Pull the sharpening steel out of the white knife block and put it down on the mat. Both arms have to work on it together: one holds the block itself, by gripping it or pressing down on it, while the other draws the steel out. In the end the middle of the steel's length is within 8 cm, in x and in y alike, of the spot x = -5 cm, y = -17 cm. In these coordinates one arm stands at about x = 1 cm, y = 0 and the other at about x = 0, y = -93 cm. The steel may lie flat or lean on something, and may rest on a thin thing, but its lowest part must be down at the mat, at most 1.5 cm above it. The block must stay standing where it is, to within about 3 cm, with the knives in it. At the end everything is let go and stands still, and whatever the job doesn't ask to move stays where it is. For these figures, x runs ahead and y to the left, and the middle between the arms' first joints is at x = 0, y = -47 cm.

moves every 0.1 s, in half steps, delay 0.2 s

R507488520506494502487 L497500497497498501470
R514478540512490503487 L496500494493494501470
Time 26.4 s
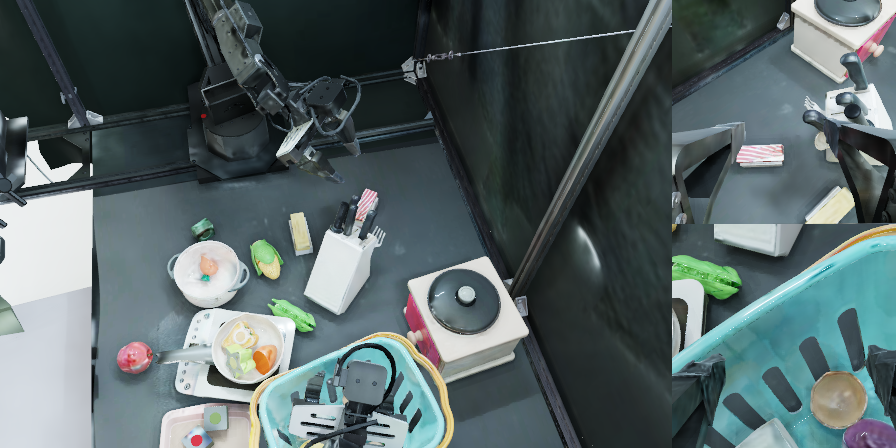C557 R503720326501552585598518488057 L506710414570563467547494588054

R527464562516484504492 L494502489491492501483
R532456575519480506500 L493502486491492501500
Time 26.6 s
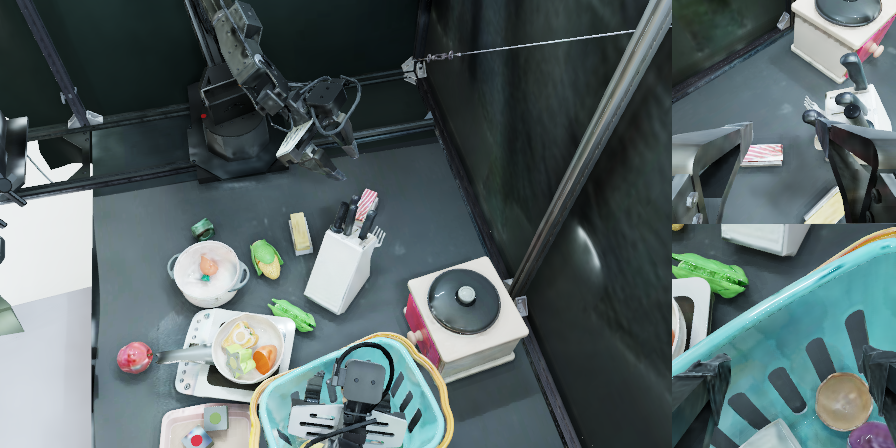C557 R504719329496550586598519493048 L506709414571563467545497589032

R532458575517480505500 L492502488491494501500
R532462575517476507500 L492504488489494500500
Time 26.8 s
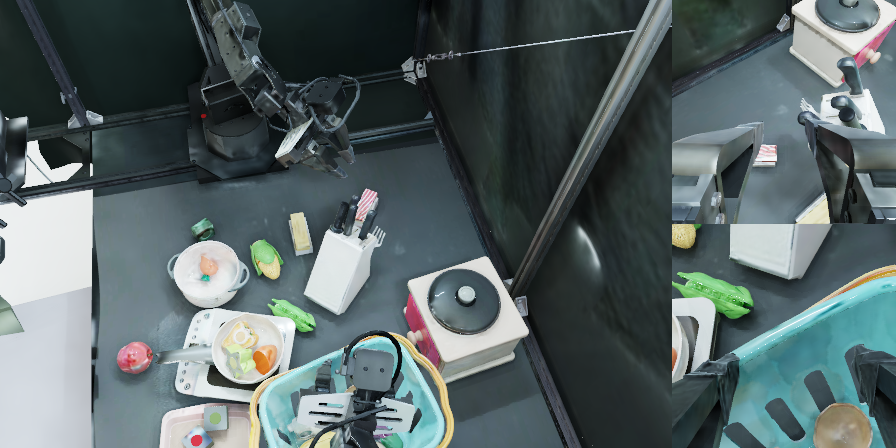C557 R506717334491547588598521499047 L505709413571562467543500590031

R531464577517470507500 L490504487487492501500
R531468567515474506500 L493504486491494501500
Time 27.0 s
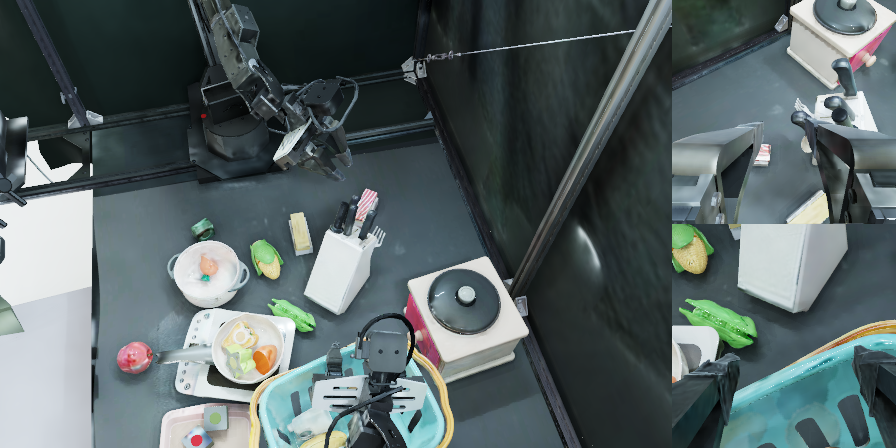C557 R508715340484544589597522507047 L504709412572561466541504591031

R533470567512470507500 L491504485488492502500
R533470574512466507500 L490506483487490501500
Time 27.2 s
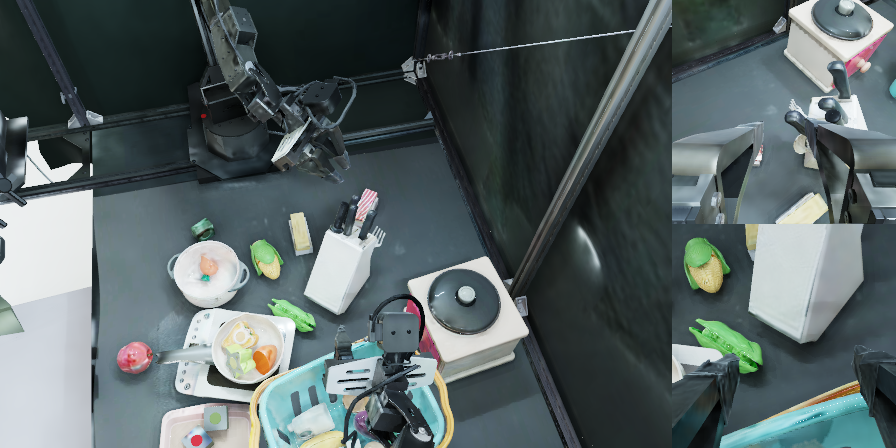C557 R511713347472539588595524519047 L503710410572560465538509592031

R526474554511476504500 L492506488491494501500
R527476550512474503500 L490504487491494501500
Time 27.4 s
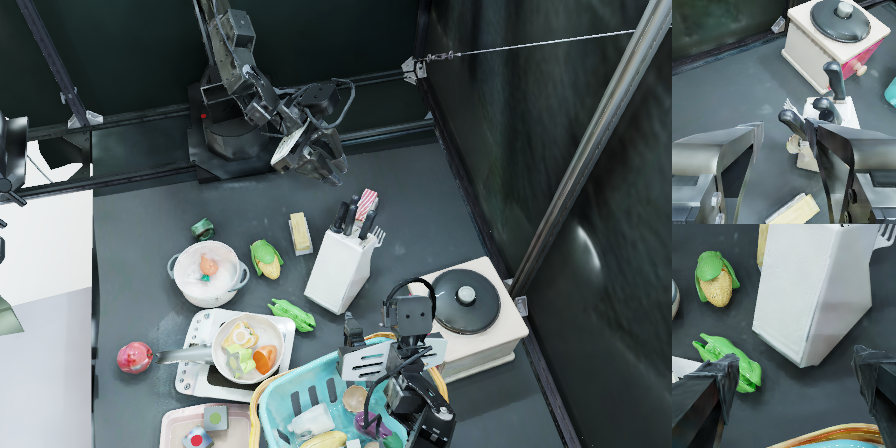C557 R512713352464537586593526528047 L503710409572559465535513593031

R526476558513466501500 L491506485487490501500
R528476565515458500500 L488508482485490500500
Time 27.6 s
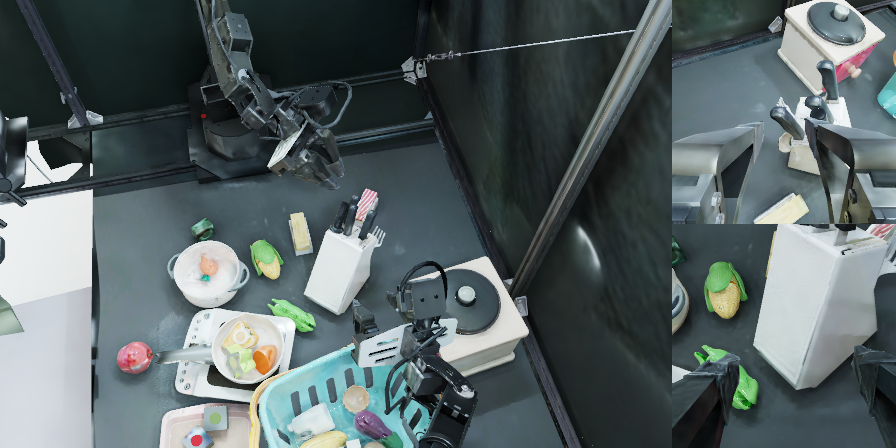C557 R514712355457535584590526535047 L502710408573558464533516593031

R530476564516458498500 L489510480485492500500
R526476560516458493500 L489510480485490500500
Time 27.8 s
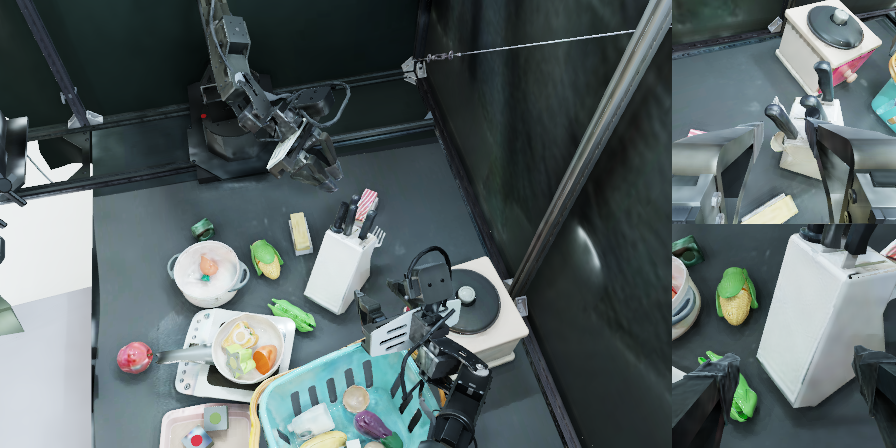C557 R516712361446532578584525548047 L501711406573557463529522593031

R521476556516458491500 L490512483485490500500
R516476536511474494500 L494508489492494499500
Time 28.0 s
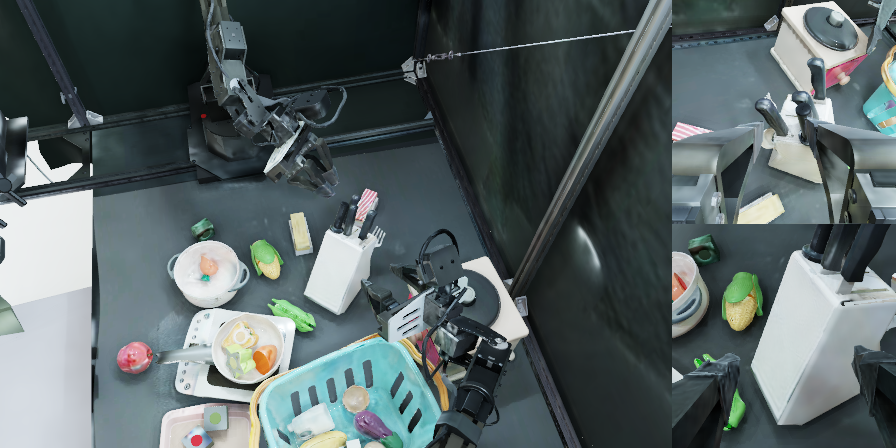C557 R518712367436530571577523560047 L500712404574556462526528592031

R515474532512478492500 L496508490492496499500
R516474535513476490500 L496508490489494500500
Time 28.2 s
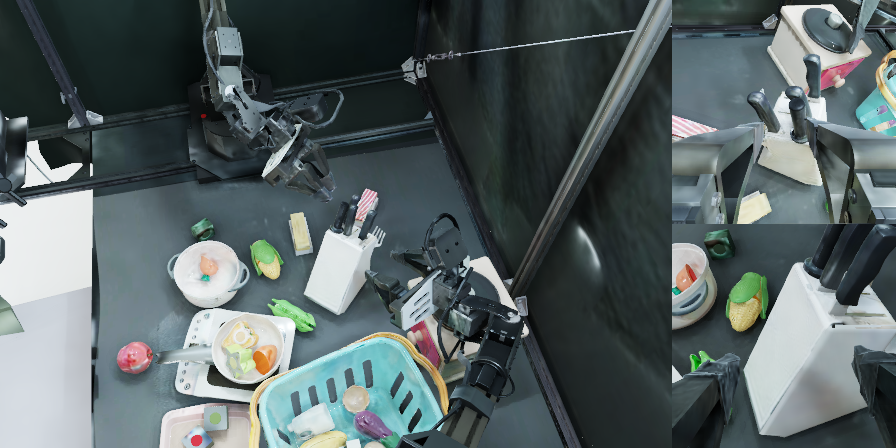C557 R519713371428529563569519570047 L498713403575554462523533592031

R513474533513476490500 L496506490489494500500
R510474528513480490500 L496506490492496499500
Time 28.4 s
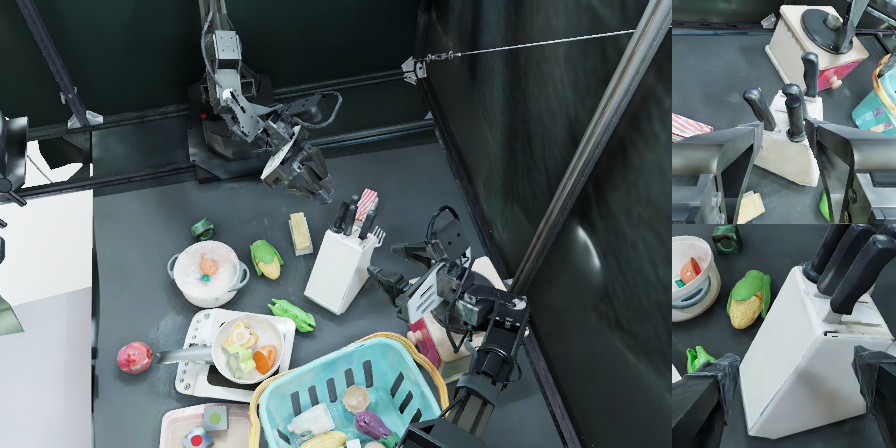C557 R520713374424529558564516576047 L498713402575553461521537591031

R506472524513482490500 L499508493494496500500
R502470522513484490500 L499508493494496498500
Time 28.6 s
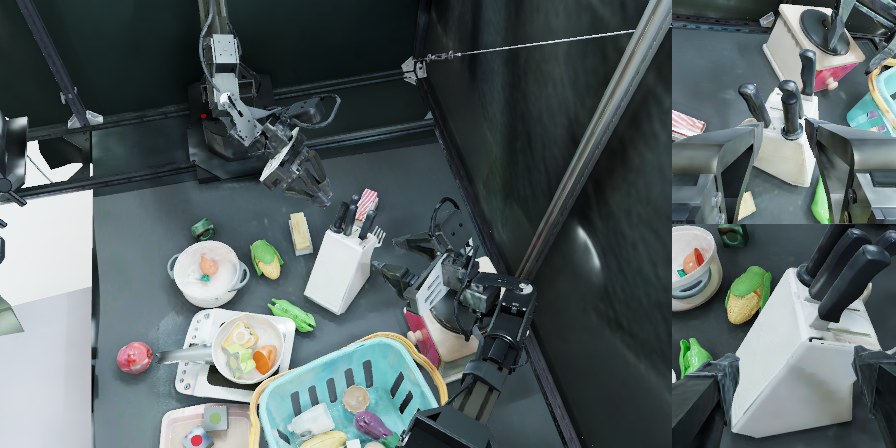C557 R521713375422530555560513579047 L498714401575553461519540590031

R500470522512486492500 L499506493494496498500
R498470516510492496500 L499502497
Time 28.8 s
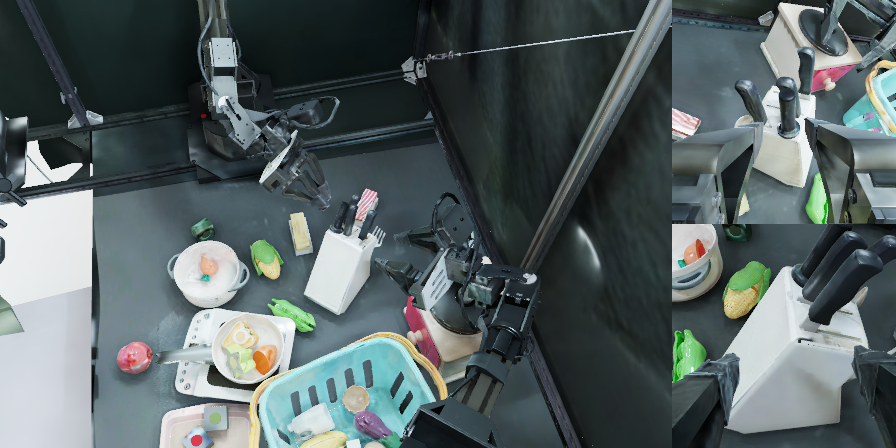C557 R522713377420531551556510582047 L497714400576552460518542589031

R498470516509492493500 L499502497498498499500
R497470518512488492500 L500504496496496500500
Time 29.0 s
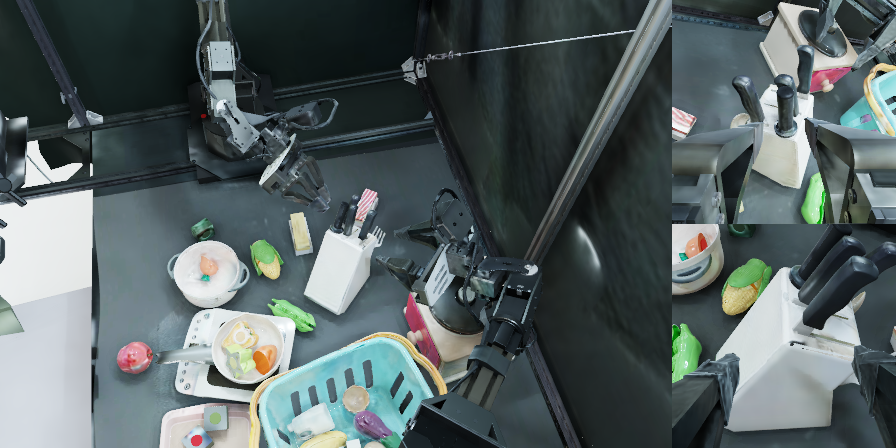C557 R522713378418531549553508584047 L497714399576551460517544588031

R497470518512488492500 L500504496
R497468512509494495500
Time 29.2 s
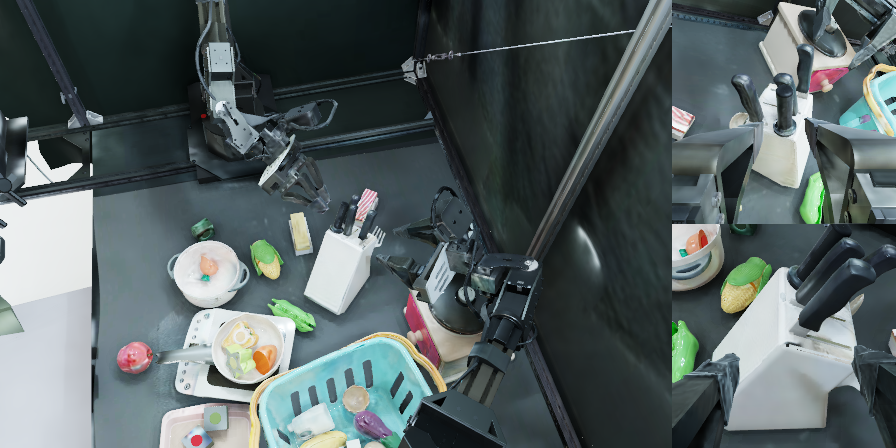C557 R522713380418532547551505586047 L497715399576551460516545588031

R499466508506498496500
R498466506505500498500
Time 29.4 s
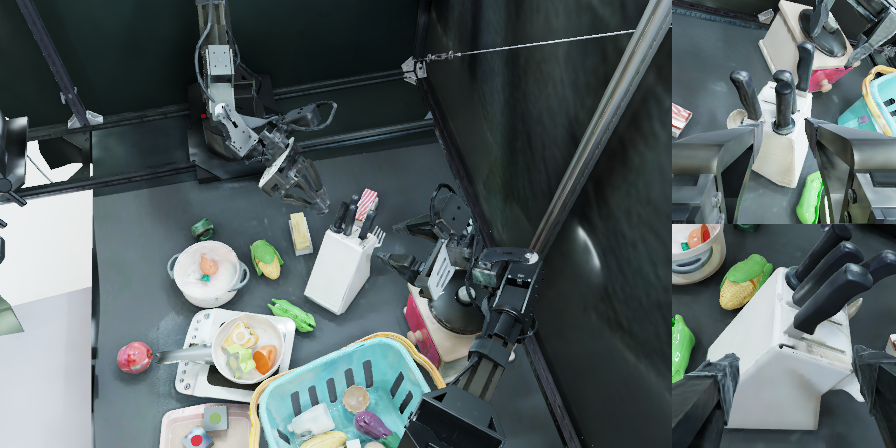C557 R522714380417533545548504588047 L497715399576551460515546588031

R498468506507500499500
R498466506507502499500
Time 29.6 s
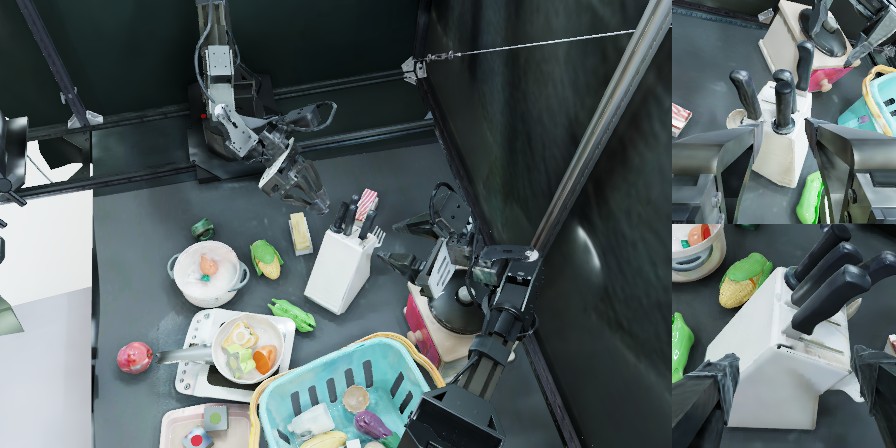C557 R522714381417533544548504588047 L497715399576551460515546588031

R498468506507502499500
R498466506507502499500
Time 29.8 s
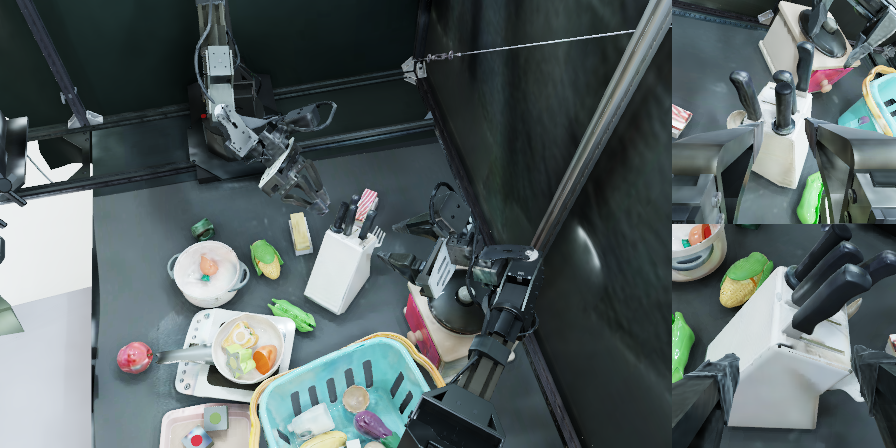C557 R522714381417533544548504588047 L497715399577551460515545588031

R497466503507500499500
R497466503507500499500
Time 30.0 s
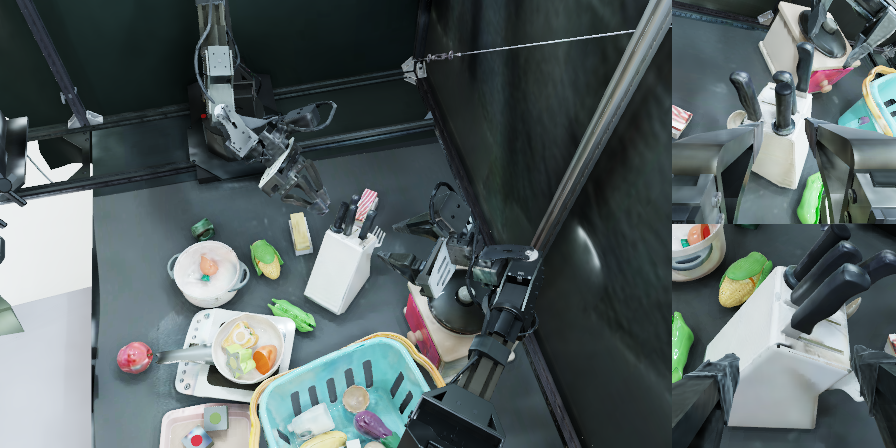C557 R522714381417533544548503588047 L497715399577551461515545588031

R497468503
R496466505507502499500
R496466505506502500500
R497466503507502499500
R497466503
R497466503
R497464503
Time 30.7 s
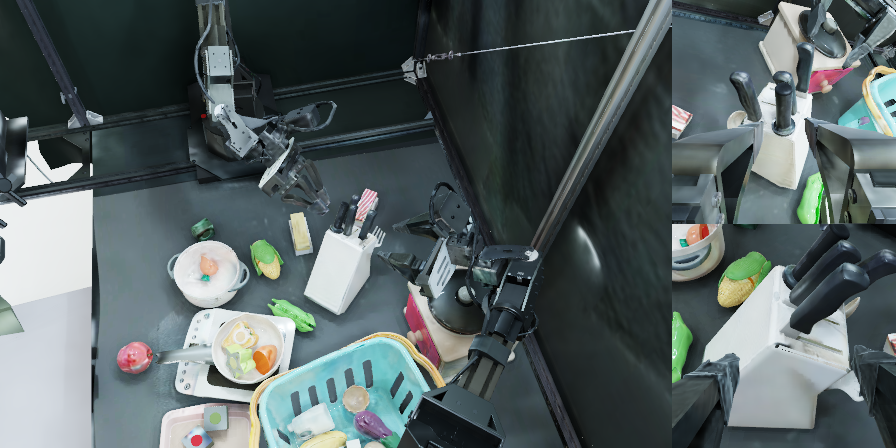C557 R522714381417533545548503587047 L497715399577551461515545588031

R497464503
R497464503
R497464503506500500500
R497466503
R497468503
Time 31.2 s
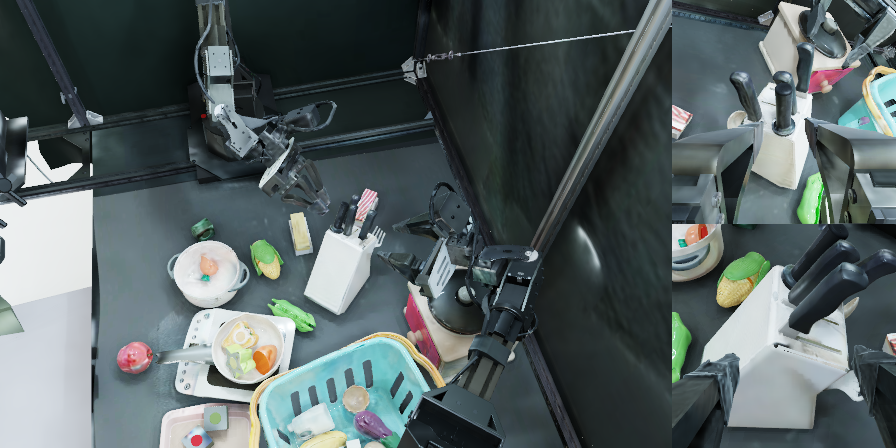C557 R522714381417533545548503587047 L497715399577551461515545588031

R499468504
R497470503
